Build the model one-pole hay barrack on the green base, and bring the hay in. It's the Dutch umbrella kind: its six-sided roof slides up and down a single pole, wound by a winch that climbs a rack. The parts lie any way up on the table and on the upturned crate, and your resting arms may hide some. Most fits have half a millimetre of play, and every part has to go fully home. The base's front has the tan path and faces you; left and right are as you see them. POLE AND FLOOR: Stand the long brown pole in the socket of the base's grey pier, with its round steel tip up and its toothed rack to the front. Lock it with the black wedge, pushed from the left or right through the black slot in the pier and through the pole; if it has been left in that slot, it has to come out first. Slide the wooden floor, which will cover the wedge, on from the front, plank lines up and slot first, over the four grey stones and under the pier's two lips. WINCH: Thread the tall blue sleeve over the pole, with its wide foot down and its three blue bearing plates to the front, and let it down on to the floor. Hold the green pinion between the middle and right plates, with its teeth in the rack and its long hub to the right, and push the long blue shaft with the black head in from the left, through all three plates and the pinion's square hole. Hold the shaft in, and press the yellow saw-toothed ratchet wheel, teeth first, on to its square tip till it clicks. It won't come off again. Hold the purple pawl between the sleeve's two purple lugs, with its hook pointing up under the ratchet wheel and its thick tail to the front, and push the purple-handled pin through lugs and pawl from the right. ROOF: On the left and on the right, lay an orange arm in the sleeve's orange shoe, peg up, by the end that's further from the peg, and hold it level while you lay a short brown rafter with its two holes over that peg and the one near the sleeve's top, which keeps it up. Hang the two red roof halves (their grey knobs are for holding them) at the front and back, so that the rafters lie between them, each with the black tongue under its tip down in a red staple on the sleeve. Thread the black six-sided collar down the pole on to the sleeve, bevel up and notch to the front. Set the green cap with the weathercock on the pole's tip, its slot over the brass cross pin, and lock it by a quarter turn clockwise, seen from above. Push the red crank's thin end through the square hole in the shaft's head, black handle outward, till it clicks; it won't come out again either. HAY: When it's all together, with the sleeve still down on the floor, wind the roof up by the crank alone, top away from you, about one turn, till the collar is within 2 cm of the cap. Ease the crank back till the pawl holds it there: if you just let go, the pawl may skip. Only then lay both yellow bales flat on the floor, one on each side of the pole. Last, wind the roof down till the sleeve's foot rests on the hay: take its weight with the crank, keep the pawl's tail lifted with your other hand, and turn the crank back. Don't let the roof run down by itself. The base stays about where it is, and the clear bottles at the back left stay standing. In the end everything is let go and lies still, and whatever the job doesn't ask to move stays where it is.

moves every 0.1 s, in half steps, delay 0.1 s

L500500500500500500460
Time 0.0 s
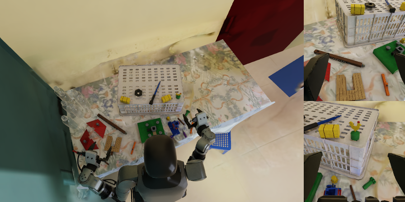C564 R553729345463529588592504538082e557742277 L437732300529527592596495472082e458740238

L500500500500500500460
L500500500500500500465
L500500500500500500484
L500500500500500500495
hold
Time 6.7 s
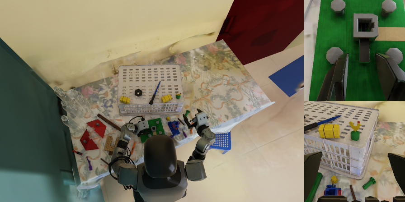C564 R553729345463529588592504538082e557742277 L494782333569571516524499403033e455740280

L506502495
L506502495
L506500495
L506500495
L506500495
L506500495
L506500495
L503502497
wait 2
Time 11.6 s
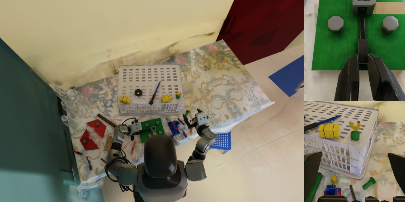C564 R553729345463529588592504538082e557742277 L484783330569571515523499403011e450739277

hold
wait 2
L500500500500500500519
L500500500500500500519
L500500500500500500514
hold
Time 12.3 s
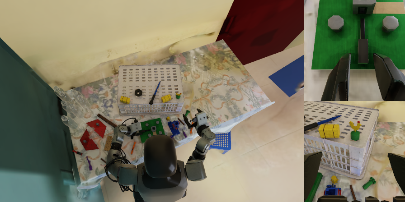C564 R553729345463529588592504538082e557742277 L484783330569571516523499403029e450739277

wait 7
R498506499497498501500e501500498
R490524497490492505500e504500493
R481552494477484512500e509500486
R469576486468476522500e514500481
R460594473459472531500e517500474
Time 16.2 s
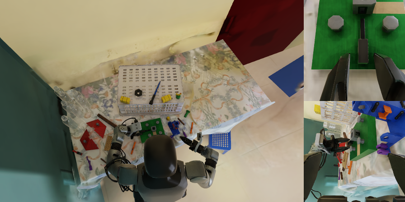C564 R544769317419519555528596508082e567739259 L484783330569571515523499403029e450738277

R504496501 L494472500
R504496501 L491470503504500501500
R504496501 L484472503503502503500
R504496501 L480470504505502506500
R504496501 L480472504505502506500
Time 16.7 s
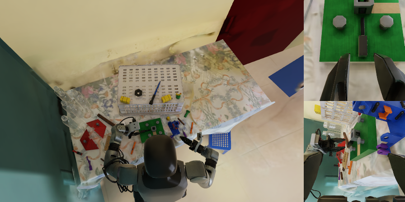C564 R544768317419519555528596508082e567739259 L480778330567573515522500403029e447737276

R504498501 L488476505505502504500
R504498499 L483486507506504508500
R504498499 L476492509509504513500
R504498501 L469494513512506516500
R504498501 L467496513513506519500
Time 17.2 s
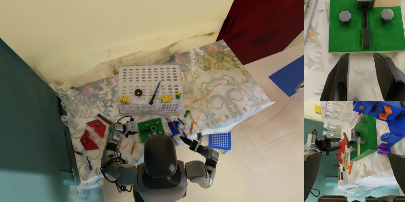C564 R544768317419519555528596508082e567739259 L475775331562577517520506402029e444735276

R504498501 L474498511510506516500
R504498501 L472500510509504518500
R504498501 L472500510511506520500
R504498501 L465500512512506523500e482480503
R504498501 L467498511512508523500e484480503
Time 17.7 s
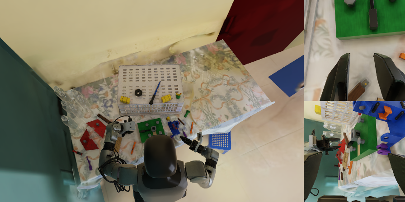C564 R544768317419519555528596508082e567739259 L468775333551583520515515402029e442732276

L469498511510508522513
L474500511511508520513
L467500513511508524506
L469500511510508522500
L467500511507508523500
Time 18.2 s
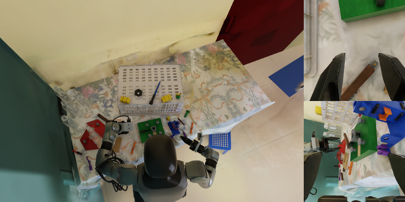C564 R544768317419519556527596508082e567739259 L461776334539589523506523403041e440729276

L465500510509508526500
L461502511508508528500
L470500510508506521500
L471498512508508521500
L467500513507508525500
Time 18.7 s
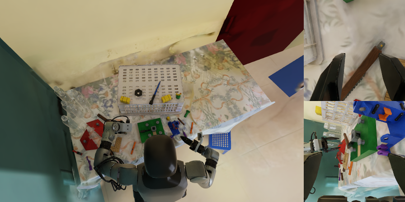C564 R544768317419519556527596508082e567739259 L455776335526593526496527404041e438727277

L462500513508510530500
L470500510506506523500
L468500509506506523500
L467500513505508525500
L460500515506510529500
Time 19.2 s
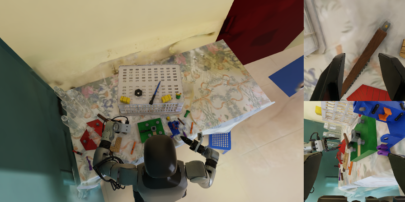C564 R544768317419519556527596508082e567739259 L449777337511595527485529405041e438726277

L470500510504506522500
L470502510503508524500
L469500513504508526500
L464500516503510530500
L472500510502506521500
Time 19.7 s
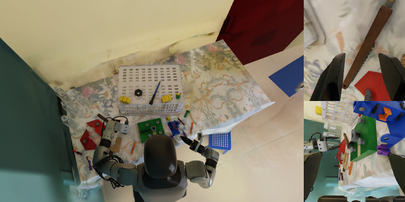C564 R544768317419519556527596508082e567739259 L443778339496596529473527407041e438725279

L474500511502508521500
L474500511502508521500
L471500514501508525500
L473500513501508523500
L477500512500508521500
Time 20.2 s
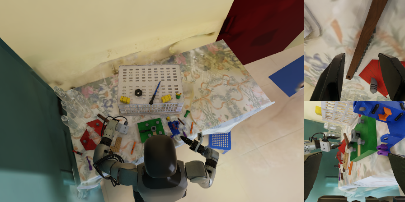C564 R544768317419519556527596508082e567739259 L438779340484594529464522409041e438724281

L479500512498508520500
L481500513498508518500
L480502511498508518500
L482500509499506516500
L486498510500506515500
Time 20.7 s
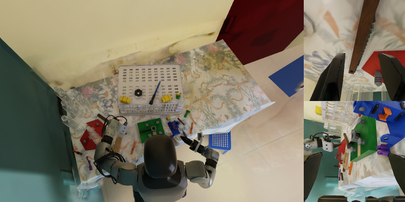C564 R544768317419519556527596508082e567739259 L435780341474592528456515411041e440724284

L486498510500506515500
L486498510500506515500
L486498512500506515500
L486498512497506516500
L486498510497506516500
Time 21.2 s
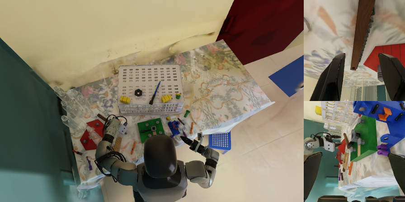C564 R544768317419519556527596508082e567739259 L433780343468590528451509413041e441724285

L486498510497506516500
L486498510497506516500
L486496512497506516500
L484496510497506516500
L489496507498504512500
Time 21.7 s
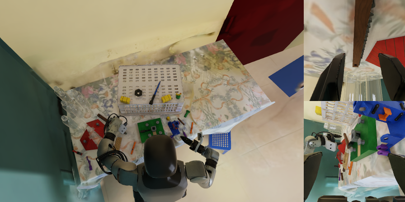C564 R544768317419519556527596508082e567739259 L431781344460588527447501415041e442724288

L492494506500502506500
L496494507
L496492507
L494492506
L496492507
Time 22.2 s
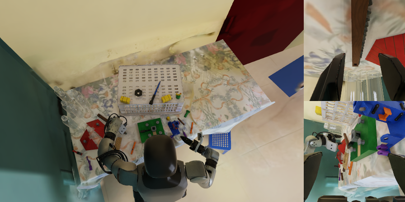C564 R544768317419519556527596508082e567739259 L431781344459587526446500416041e443724288

L496492507
L496492507
L496492507
L496494507
L496496505
L497498501
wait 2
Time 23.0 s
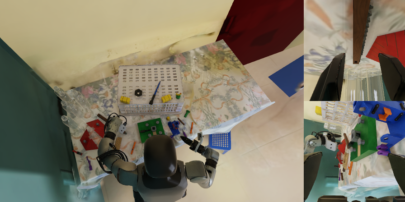C564 R544768317419519556527596508082e567739259 L430780345458587527446500416041e444724289

L499502502e501500503
L496510507e508502507
L490520512e516504515
L485530514e523506520
L482534511e528506523
L479536506e530504524
L479532502e528502523
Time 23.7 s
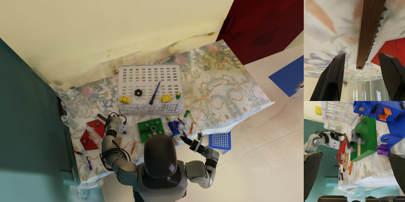C564 R544768317419519556527596508082e567739259 L429786348459587528446501416041e448725293

L480526498497502501500e527500521
L483520495e522500515
L489514496e517500512
L492506498e510500507
L496502499
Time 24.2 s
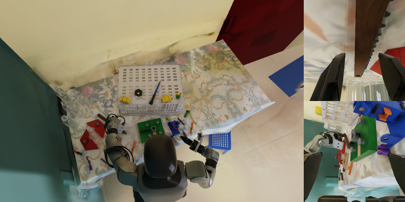C564 R544768317419519556527596508082e567739259 L426790348459587528445501417041e452725296

hold
hold
hold
hold
L500500500500500500460
L502500501500500500460
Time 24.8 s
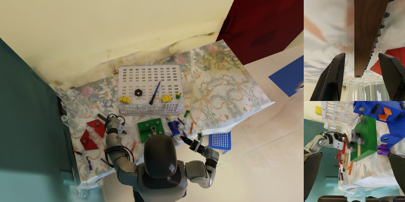C564 R544768317419519556527596508082e567739259 L426790348459587528445500417026e453725297

L502500501500500500475
L498500499500500500480
L498500499500500500480
L498500499500500500480
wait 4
L500498500e498500499
L500492500501498498490e492498498
L496484501501494498490e485494493
L497478501502492494490e478492489
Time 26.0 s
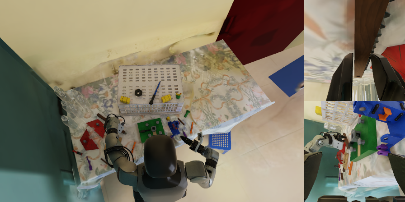C564 R544768317419519556527596508082e567739259 L425788349459587528445501416021e451724296

L500470500502492492490e471490485
L502458501503492490490e463488478
L507448498503494490490e462486476
L509440499505496489490e460482473
L510432495505498491490e461478471
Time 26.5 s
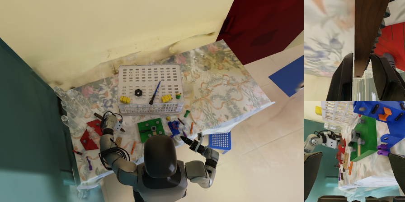C564 R544768317419519556527596508082e567739259 L423779348460588527450503414021e444721292

L515426492504498493490e463476470
L517422486502500494490e465474470
L519422481501504496490e468474469
L518426476500506500490e472474468
L520430475499508502490e475474471
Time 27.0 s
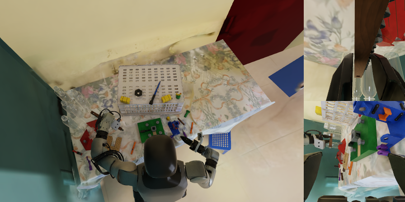C564 R544768317419519556527596508082e567739259 L424762344460588527449503414021e437715285

L520438475499508502490e480476475
L518448476499506502490e484480478
L515460479499504502490e488484484
L510472488e493490489
L506486494e497496495
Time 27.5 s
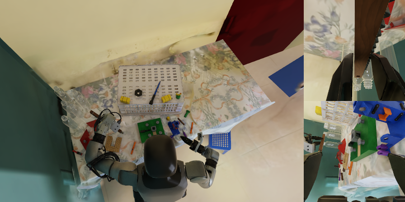C564 R544768317419519556527596508082e567739259 L427752339458587527444500417021e433711281

L503494497
L501496498
L501496498
L498496499
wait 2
L498496499
L498496499
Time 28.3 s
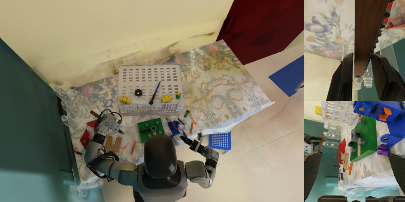C564 R544768317419519556527596508082e567739259 L427751339459587528444500417021e433711281

hold
hold
hold
L508504500499500496490e500502500
L534512506503500482490e503508503
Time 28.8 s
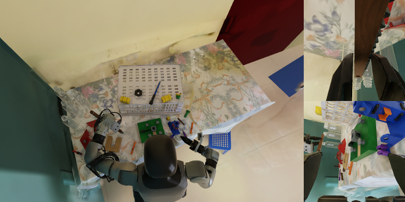C564 R544768317419519556527596508082e567739259 L427751339460587528445501417021e433711281

L571524514508498461490e506518506
L611530522511494438490e512528510
L643528524512490422490e517536512
L661520521509484409490e519540512
L672508511504478401490e522544509
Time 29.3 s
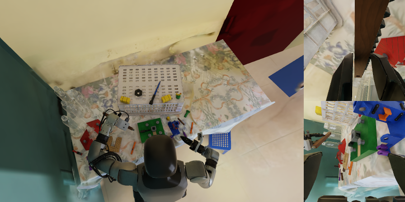C564 R544768317419519556527596508082e567739259 L451758342500595531458528414021e436717282

L672494505497474396490e527548508
L667482495486472395490e530548505
L653474487477470399490e532548504
L638468480470472407490e533544502
L622466473465476418490e534540500
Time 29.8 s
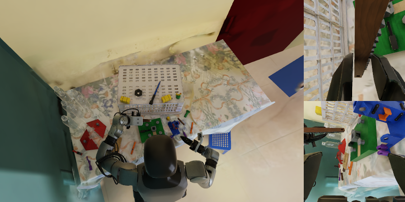C564 R544768317419519556527596508082e567739259 L486756340561574528506531405021e442727283

L603466471463482430490e532534499
L583468469465488443490e528528498
L563474473473492458490e521522498
L542480479483496474490e513514498
L527488487494500486490e506506500
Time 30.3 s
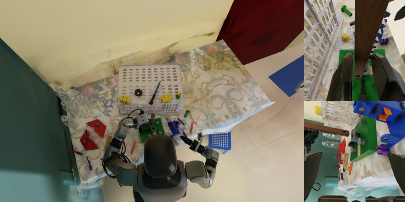C564 R544768317419519556527596508082e567739259 L501751335583552522525501403021e447733283

L517492493498504493490
L513494493501504496490
L510496495
L512496495
L513496493
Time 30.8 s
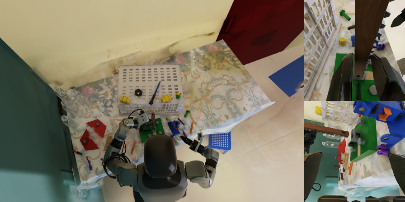C564 R544768317419519556527596508082e567739259 L502751335583551522526499403021e448734283

L513496493
L513496493
L513496493501506498490
L513496493501506498490
L513496493
L513496493
L513496493
L512496495
L513500493e503504499
L515510492503504499490e506508494
L515516492e507510492
L513512493e506508494
L512504495
L512500495
L512500495
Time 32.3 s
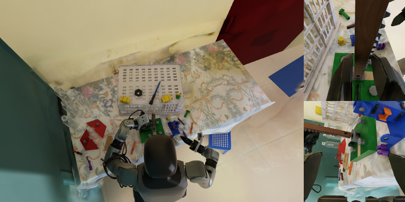C564 R544768317419519556527596508082e567739259 L502753335584550522526499403021e448735282

L512500495
L513500493
L513500493
L513500493
L513498493
L513498493
L513498493
L513498493
L513498493
L510500495
L505500497
hold
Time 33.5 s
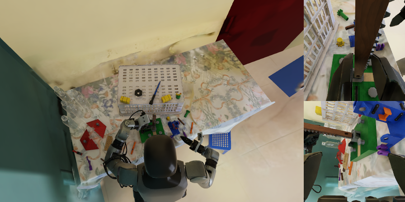C564 R544768317419519556527596508082e567739259 L503753334584550521524500403021e449735282

hold
hold
L500500500501498498490e501502498
L497504501e501502496
L497502503500498500490e501502498
L498498506e500500500
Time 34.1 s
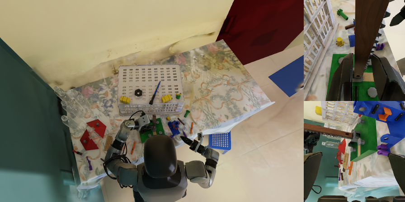C564 R544768317419519556527596508082e567739259 L504753334584549521525500403021e449735282

L496500505
L498498506
L499498504
L499498504
L499496504
L499496504
L499498504
L499496504
L499496504
L499496504
L499496504
L499496504
L499496504
L499496504e500500500
L499496504e500500500
L499496504e500500500
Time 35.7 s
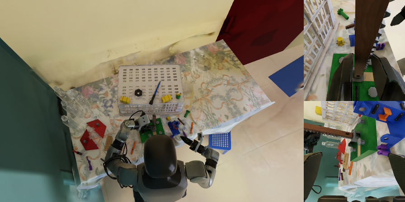C564 R544768317419519556527596508082e567739259 L503753334584550522526500403021e449735282

L499496502e500500500
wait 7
L502500501
hold
L500504500
L500508500
L500510500
L499514497
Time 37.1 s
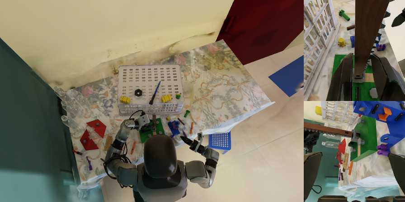C564 R544768317419519556527596508082e567739259 L503753335584549523526501403021e449736282

L499518497
L499520496
L501516496
L499514496
L499514496
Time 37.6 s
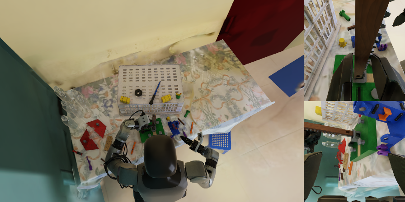C564 R544768317419519556527596508082e567739259 L503754335584549523525502403021e449736281

L499514496
L500514494
L500514494
L499514496
L499514496
L500514494
L497514495
L500514494
L500514494
L500514494
L497510495
L497508495
L499504496
L497502495
L497500495
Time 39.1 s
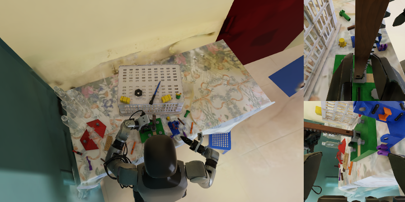C564 R544768317419519556527596508082e567739259 L503754335584549523526501403021e449736281

L499496497
L499496497
hold
L500496500
hold
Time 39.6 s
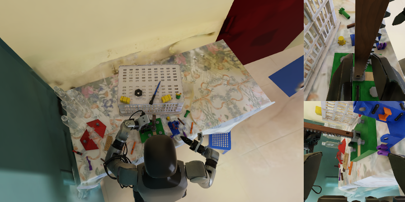C564 R544768317419519556527596508082e567739259 L503754335583550522526500403021e449736282

L500496500
L500496500
L500496500
L500496500
L500496500
hold
L502496501
L503494499
L503496499
hold
